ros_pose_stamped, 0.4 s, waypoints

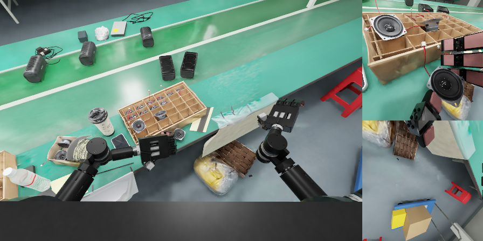R 623 -508 121, 76 11 -64, 14 -99 0, 117, tips -37 84 167, 68 210 227, 66 238 202, 64 257 169. L 506 115 53, -21 -39 -90, -87 50 -2, 48, tips -25 -97 157, -19 -160 172, -34 -168 137, -35 -183 108. Base. Camera 113 -2 906, 56 1 -83, 0 -100 -1
right_pose: {position: {x: 0.6231, y: -0.5083, z: 0.1212}, orientation: {x: -0.902, y: -0.063, z: -0.425, w: 0.031}}
right_gripper: {position: 0.1170}
right_thumb: {thumb_x: -0.0374, thumb_y: 0.0844, thumb_z: 0.1669}
right_index: {index_x: 0.0684, index_y: 0.2104, index_z: 0.2270}
right_middle: {middle_x: 0.0657, middle_y: 0.2383, middle_z: 0.2022}
right_ring: {ring_x: 0.0639, ring_y: 0.2568, ring_z: 0.1694}
left_pose: {position: {x: 0.5058, y: 0.1149, z: 0.0531}, orientation: {x: 0.484, y: -0.844, z: 0.122, w: 0.193}}
left_gripper: {position: 0.0480}
left_thumb: {thumb_x: -0.0255, thumb_y: -0.0975, thumb_z: 0.1574}
left_index: {index_x: -0.0185, index_y: -0.1604, index_z: 0.1720}
left_middle: {middle_x: -0.0340, middle_y: -0.1678, middle_z: 0.1373}
left_ring: {ring_x: -0.0348, ring_y: -0.1834, ring_z: 0.1083}
base: {forward: 0.0000, left: 0.0000, turn_left: 0.000}

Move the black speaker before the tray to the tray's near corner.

right_pose: {position: {x: 0.6232, y: -0.5082, z: 0.1212}, orientation: {x: -0.902, y: -0.063, z: -0.425, w: 0.031}}
right_thumb: {thumb_x: -0.0374, thumb_y: 0.0845, thumb_z: 0.1669}
right_index: {index_x: 0.0680, index_y: 0.2104, index_z: 0.2269}
right_middle: {middle_x: 0.0648, middle_y: 0.2381, middle_z: 0.2021}
right_ring: {ring_x: 0.0633, ring_y: 0.2567, ring_z: 0.1694}
left_pose: {position: {x: 0.4879, y: 0.1631, z: 0.0536}, orientation: {x: 0.384, y: -0.898, z: 0.088, w: 0.199}}
left_gripper: {position: 0.0470}
left_thumb: {thumb_x: -0.0255, thumb_y: -0.0974, thumb_z: 0.1576}
left_index: {index_x: -0.0180, index_y: -0.1604, index_z: 0.1719}
left_middle: {middle_x: -0.0335, middle_y: -0.1683, middle_z: 0.1376}
left_ring: {ring_x: -0.0348, ring_y: -0.1838, ring_z: 0.1085}
